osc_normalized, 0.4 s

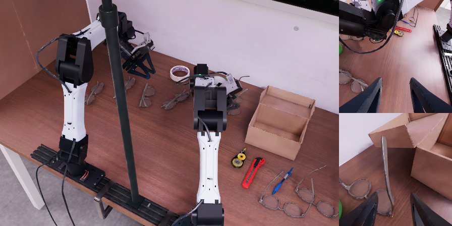R 534 -114 88, 60 -62 -51, -75 -66 -8, 45. L 352 161 251, 1 -83 -56, -97 -14 20, 39. Camera -430 -374 1021, 60 35 -72, 50 -87 0

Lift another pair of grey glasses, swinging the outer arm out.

[-0.079, 0.095, 0.159, -0.010, -0.036, -0.010, 0.04, 0.000, 0.000, 0.000, 0.000, 0.000, 0.000, 0.15]
